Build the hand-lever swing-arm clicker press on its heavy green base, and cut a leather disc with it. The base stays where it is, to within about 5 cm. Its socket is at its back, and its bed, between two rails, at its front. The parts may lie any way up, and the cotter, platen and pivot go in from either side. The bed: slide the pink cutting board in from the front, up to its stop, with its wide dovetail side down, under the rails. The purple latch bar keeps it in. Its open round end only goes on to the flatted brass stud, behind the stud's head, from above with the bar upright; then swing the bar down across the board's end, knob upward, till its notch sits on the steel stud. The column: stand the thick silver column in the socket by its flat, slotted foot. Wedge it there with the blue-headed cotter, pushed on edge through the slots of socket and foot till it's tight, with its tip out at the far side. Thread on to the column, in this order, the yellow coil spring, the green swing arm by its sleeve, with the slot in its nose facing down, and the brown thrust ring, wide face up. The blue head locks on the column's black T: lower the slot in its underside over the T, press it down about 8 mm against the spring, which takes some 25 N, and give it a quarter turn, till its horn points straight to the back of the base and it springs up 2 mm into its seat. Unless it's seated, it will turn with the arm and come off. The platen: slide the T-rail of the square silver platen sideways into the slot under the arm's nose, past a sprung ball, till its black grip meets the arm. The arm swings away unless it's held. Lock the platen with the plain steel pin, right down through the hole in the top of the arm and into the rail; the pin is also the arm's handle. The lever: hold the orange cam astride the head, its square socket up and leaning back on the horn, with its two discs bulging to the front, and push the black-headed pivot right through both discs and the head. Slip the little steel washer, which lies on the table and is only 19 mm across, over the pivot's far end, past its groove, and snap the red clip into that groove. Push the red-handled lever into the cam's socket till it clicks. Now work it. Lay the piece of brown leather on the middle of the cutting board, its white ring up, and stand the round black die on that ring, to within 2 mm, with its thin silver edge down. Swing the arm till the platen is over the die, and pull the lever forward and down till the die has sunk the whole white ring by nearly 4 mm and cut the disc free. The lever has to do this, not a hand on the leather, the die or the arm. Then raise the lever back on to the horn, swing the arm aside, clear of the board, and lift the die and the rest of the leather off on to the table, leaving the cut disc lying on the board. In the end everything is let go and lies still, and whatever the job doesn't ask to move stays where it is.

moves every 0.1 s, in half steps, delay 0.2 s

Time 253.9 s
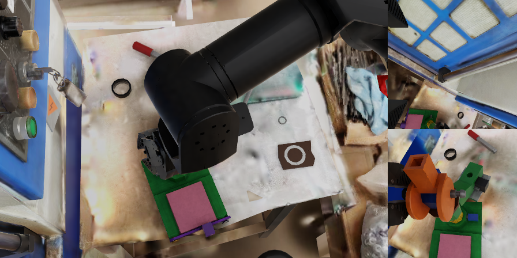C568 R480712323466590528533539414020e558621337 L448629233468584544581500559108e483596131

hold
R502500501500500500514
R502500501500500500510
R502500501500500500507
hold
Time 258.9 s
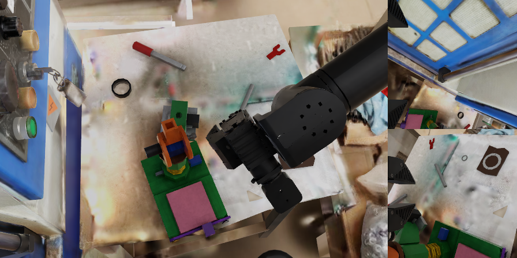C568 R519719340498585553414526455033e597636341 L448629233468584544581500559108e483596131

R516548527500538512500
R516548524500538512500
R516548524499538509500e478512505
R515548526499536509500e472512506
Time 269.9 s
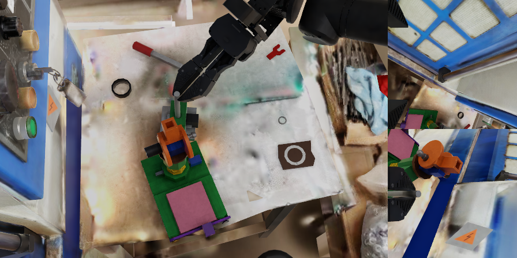C568 R494711351433548444436500577011e605653338 L448629233468584544581500559108e483596131

R501512498
R501508498
R501504498
hold
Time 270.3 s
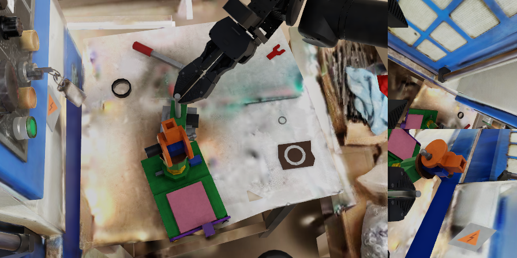C568 R494713351433548444436500577011e605654338 L448629233468584544581500559108e483596131

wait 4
R498512499
R498522499
R501516498
R501514498
R501514498
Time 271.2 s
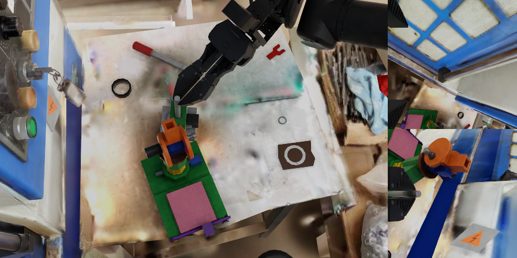C568 R494716350433548444436500577011e604654338 L448629233468584544581500559108e483596131

R501518498
R500516500
R500512500
R501512498
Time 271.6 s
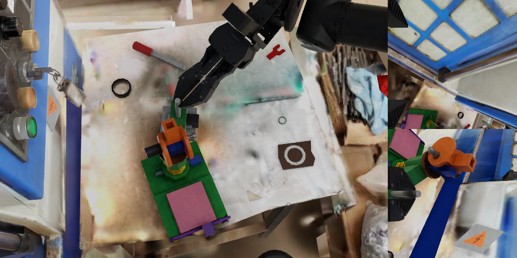C568 R494719350433548444436500577011e603655339 L448629233468584544581500559108e483596131

R501512498
R500512500
R500506500
hold
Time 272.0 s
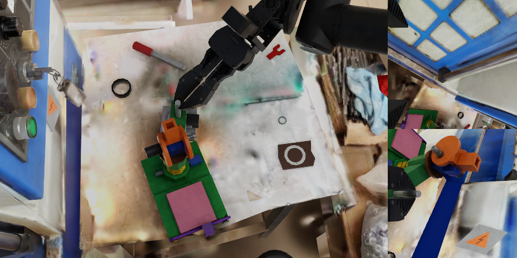C568 R494721350433548444436500577011e602656339 L448629233468584544581500559108e483596131

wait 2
R501502498503498499517
R501502498503498499517
R500500500500500500514
R498498499500500500506
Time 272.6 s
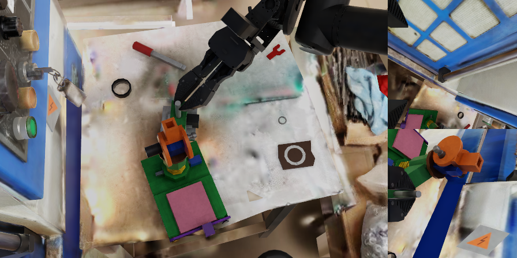C568 R495721350434549444435500576021e602656339 L448629233468584544581500559108e483596131

hold
hold
hold
hold
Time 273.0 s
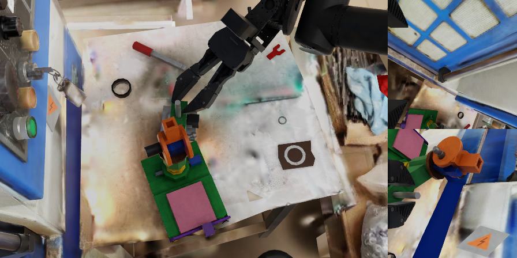C568 R494721350434549444435500576026e603656339 L448629233468584544581500559108e483596131

R501498503
R502498504
R523484519
R545472538501502498500
R537472539
R537494523505510489500
R548512514509514478500
R556518509514516474500
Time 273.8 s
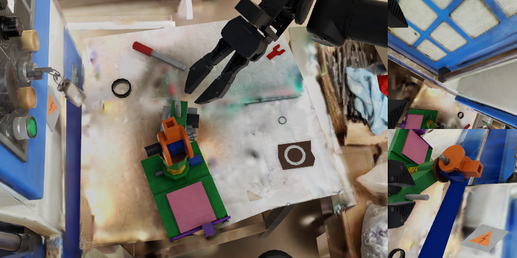C568 R503719355435553446437503578026e608653337 L448629233468584544581500559108e483596131

R552520504514516474500
R552522500511516474505
R551522501511516474505
R550522503513516472506
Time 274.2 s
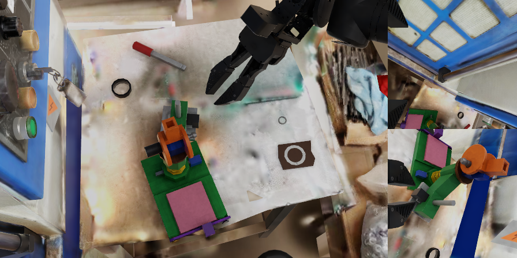C568 R515726356443571459448507585027e618649332 L448629233468584544581500559108e483596131

R547518504514516474500
R547518504514514474500
R549520505514514474500
R547520504514516474500
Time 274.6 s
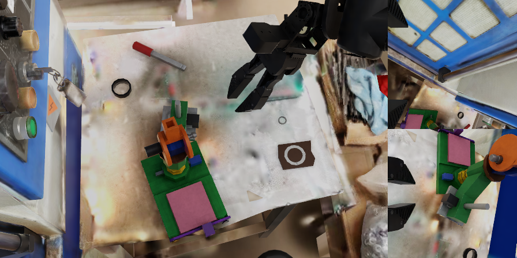C568 R527733357456586472461510592032e624646329 L448629233468584544581500559108e483596131

R547520504514516474500
R547520504513514475506
R547522504511516474506
R526510504508510484500
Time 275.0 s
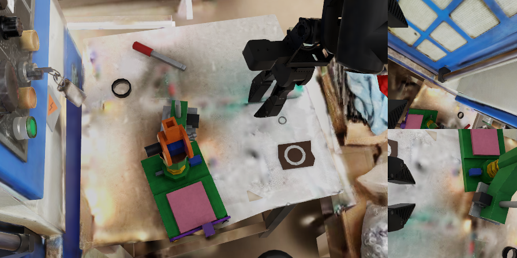C568 R539739357473595485474508596034e625646328 L448629233468584544581500559108e483596131

R517506499507506488500
R527510505510508485500
R525512502508508484500
R512506500504506490500
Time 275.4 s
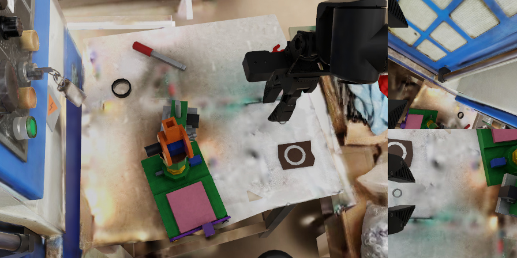C568 R547743358485599493483504598038e624646329 L448629233468584544581500559108e483596131

R508504498501504494500
R512506503504504493500
R512506500504504493500
R510506499503504492500
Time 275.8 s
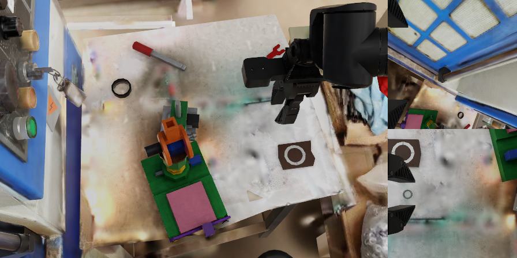C568 R550745358492600497487502599038e622646330 L448629233468584544581500559108e483596131

R510506499501504494500
R509506501503504495500
R511506502503504495500
R507506500501502494500
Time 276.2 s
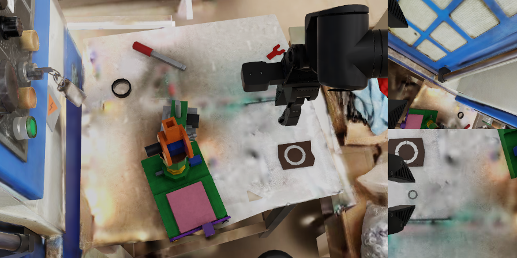C568 R553746358497600499490501600038e620647331 L448629233468584544581500559108e483596131

R504502500
hold
hold
hold
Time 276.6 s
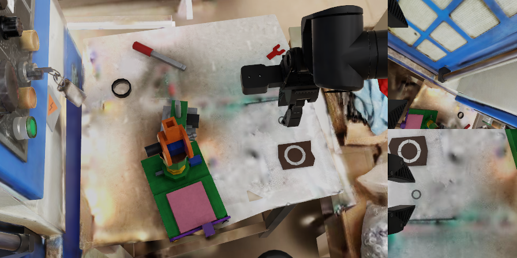C568 R554747358500600500491500600038e619647332 L448629233468584544581500559108e483596131

R502518501500502500492
R502532501500502500492
R504536498498500499494
R505530496
R503524499
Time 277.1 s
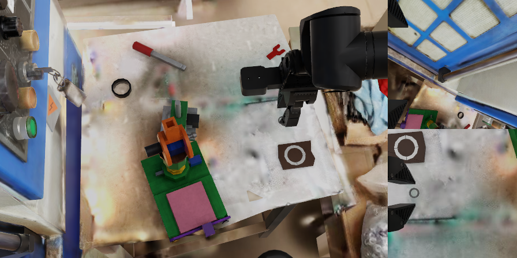C568 R554752358500600500492500600031e618648332 L448629233468584544581500559108e483596131

R503520499
R502518497
R502516497
R502516497
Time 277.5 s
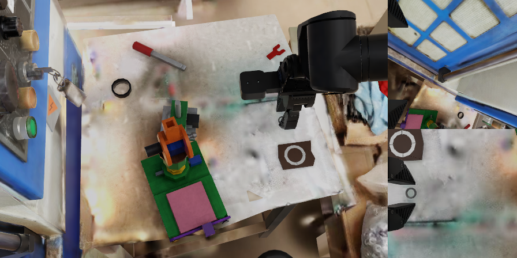C568 R554755359500600500492500600031e617649333 L448629233468584544581500559108e483596131

R501512498
R501510498
R501510498
R502508497
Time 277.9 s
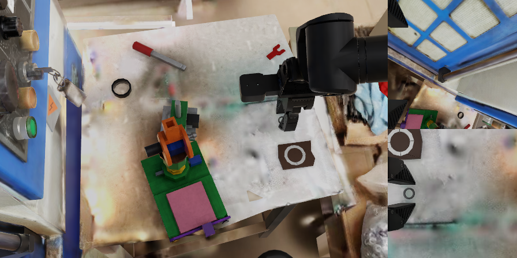C568 R554757359500600500492500600031e617649333 L448629233468584544581500559108e483596131

R502504497
hold
hold
hold
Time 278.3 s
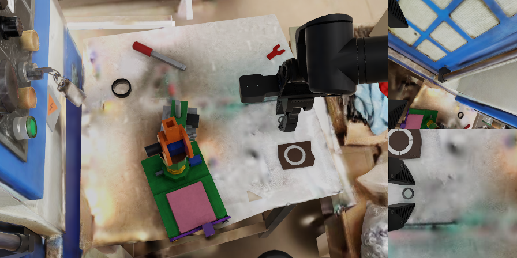C568 R554758358500600500492500600031e616649333 L448629233468584544581500559108e483596131

hold
R500504500
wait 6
R501504498500500500470
R501504498500500500470
R500504496500500500479
R503506495500500500482
R503506495498500499482
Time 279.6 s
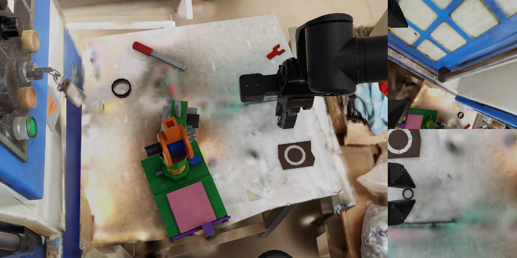C568 R554758359499600501492499600019e617649333 L448629233468584544581500559108e483596131

R503506495498500499482
R503506495
R503506495
R501506494
R503506495
R503506495
R501506494
R503506495
R503506495
R503506495
R503506495
R503506495
R503506495
R503506495
R501472494497498501490
R500440493498498503490
R474432496497500520490
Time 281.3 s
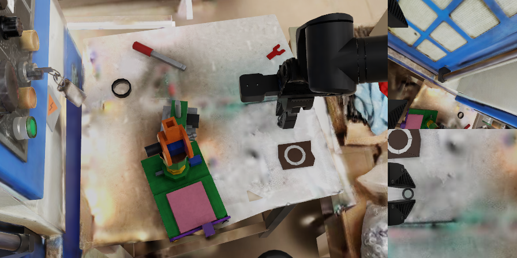C568 R555757357500600498491502600019e618649332 L448629233468584544581500559108e483596131

R451442491492500535490
R453454485488502538490
R456460484489502536490
R455460486488500538490
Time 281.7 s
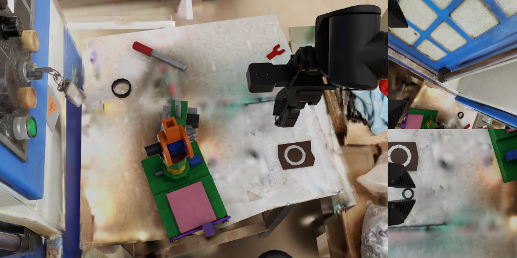C568 R548746354481598492491506599019e626646327 L448629233468584544581500559108e483596131

R458462483487500536490
R466468483486502534490
R463468479488502535490
R463468479488502535490
